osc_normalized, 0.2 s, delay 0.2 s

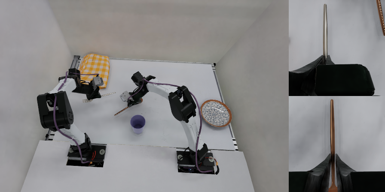R 286 99 55, -39 66 -64, 77 61 16, 7. L 326 288 92, 32 -66 -68, -90 -43 0, 7. Camera -174 -11 914, 53 1 -85, 6 -100 2

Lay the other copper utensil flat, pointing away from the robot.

[0.017, 0.004, -0.004, -0.004, 0.011, -0.109, 1.00, -0.057, 0.130, 0.028, -0.001, 0.005, 0.101, 1.00]
